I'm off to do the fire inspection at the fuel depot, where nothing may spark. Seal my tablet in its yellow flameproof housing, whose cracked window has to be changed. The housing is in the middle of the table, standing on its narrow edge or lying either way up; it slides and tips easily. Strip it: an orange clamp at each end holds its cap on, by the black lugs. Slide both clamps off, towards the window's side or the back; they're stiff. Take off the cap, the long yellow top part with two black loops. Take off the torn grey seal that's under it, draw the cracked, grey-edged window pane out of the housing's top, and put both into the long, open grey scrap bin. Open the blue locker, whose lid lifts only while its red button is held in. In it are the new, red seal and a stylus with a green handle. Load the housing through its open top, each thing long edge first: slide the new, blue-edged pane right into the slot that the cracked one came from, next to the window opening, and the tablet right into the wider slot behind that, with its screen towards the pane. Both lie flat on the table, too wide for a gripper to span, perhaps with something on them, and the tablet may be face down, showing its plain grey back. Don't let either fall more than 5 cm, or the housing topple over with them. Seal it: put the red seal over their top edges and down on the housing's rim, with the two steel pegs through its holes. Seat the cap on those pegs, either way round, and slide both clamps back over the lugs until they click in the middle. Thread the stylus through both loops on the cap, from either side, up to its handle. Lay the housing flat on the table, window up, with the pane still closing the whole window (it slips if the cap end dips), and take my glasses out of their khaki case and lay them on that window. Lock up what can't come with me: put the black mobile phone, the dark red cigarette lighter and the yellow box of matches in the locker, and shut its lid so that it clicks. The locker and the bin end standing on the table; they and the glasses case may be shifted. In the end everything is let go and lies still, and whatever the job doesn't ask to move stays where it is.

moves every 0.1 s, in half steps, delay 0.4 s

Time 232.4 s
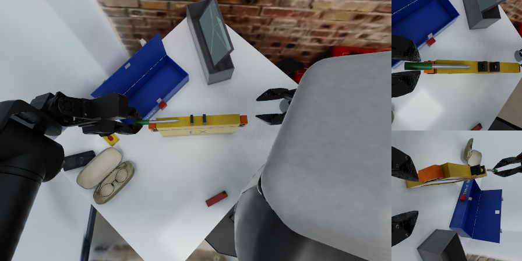C579 R540687305412548505511510599051e658600278 L457673291548587510505509400014e430585204

R485498481501492496500 L503498503
R488498484503494497500 L503498503
R490500488503496497500e497508500 L503498503
R492502488500496497500 L503498503
R491498489501496499500 L503498503
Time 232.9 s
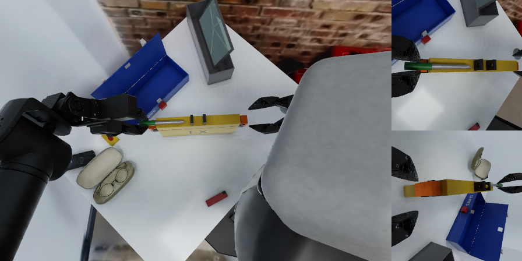C579 R535688298415553500502503600051e658602281 L460674291548587509504508400014e430584205

R491500486503494497500
R492500490
R496500496
hold
hold
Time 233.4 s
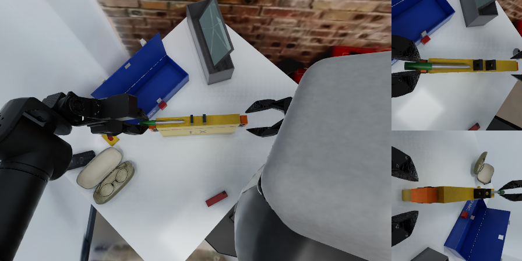C579 R533688295417555498498500600051e658603282 L461674291548587509504508400014e430584206

hold
R487516499
R473528500
R469528501
R472522501
R477518501
R486510501
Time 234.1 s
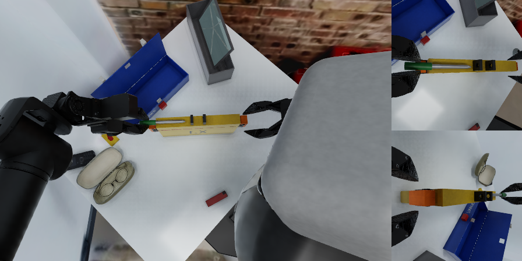C579 R531690294417556497497500600051e657606283 L461674291548587509503508400014e430584206

R490508502500498500500
R490512502
R489512501
R490510499
R490508499
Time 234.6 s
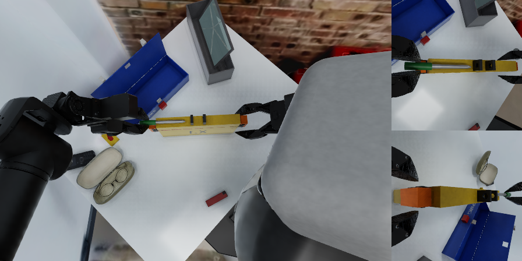C579 R525695295417555497496500600051e654615285 L461674291548587509503508400014e430584206

R492508500
R493508499
R496506499500500500470
R499502499500500500470
R500502500500500500478
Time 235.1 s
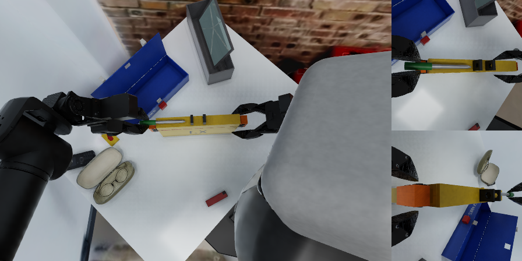C579 R523697295417555497496500600051e652618286 L461674291548587509503508400014e430584206

R500502500500500500492
R500502500500500500492
R500502500500500500492
hold
hold
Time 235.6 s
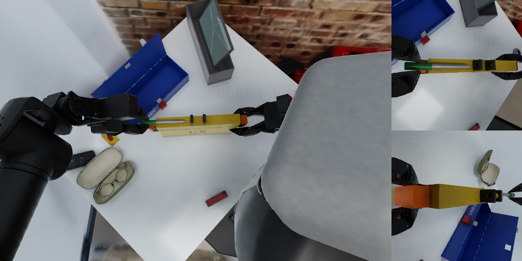C579 R522698295417555497496500600030e651619286 L461674291548587509503508400014e430584206

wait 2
L504500501
L509500502500498500490
L509500502
L507500501
L509500502500498500490
L507500501
L508500500
L510502501
L508502500
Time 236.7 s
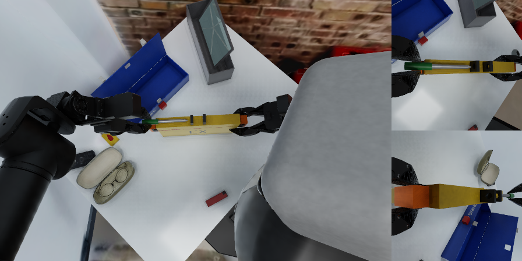C579 R522698295417555497496500600030e651619286 L463674292548587510504509400014e430584206

L508500500
L508500500
L508500500
L508502500
L510502501
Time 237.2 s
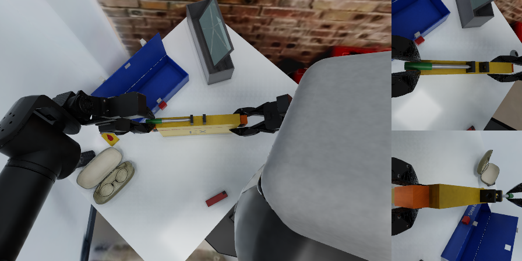C579 R522698295417555497496500600030e651619286 L465674292548587510505509400014e430584206

L511500499
L511500499
L511500499
L508500500
L508500500
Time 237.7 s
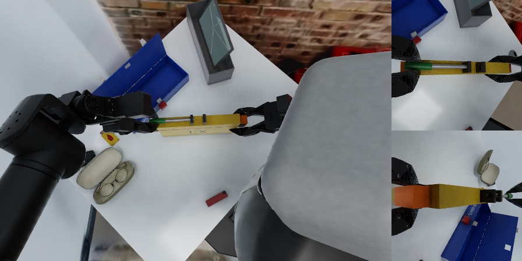C579 R522698295417555497496500600030e651619286 L468674292548587510505509400014e430583206

L511502499
L513502501
L513500501
L511500499
L511500499
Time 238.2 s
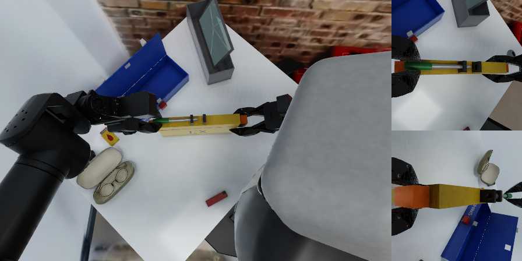C579 R522698295417555497496500600030e651619286 L470674292548587510505509400014e430583207

L508500500
L508500500
L510500501
L510502501
L511502499
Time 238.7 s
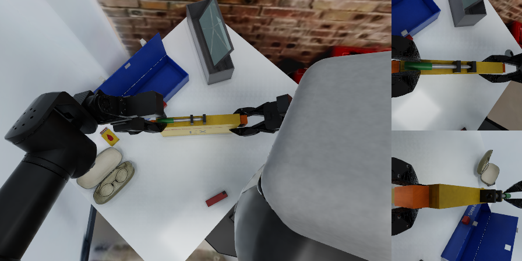C579 R522698295417555497496500600030e651619286 L474674292548587510505509400014e430583207

L511500499
L513500501
L507500501
L508500500
L508500500
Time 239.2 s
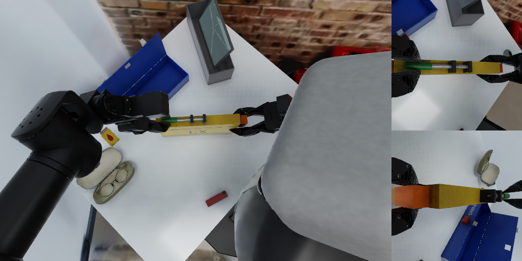C579 R522698295417555497496500600030e651619286 L476674292548587510505509400014e430583208

L511500499
L511502499
L513502501
L513500501
L508500500
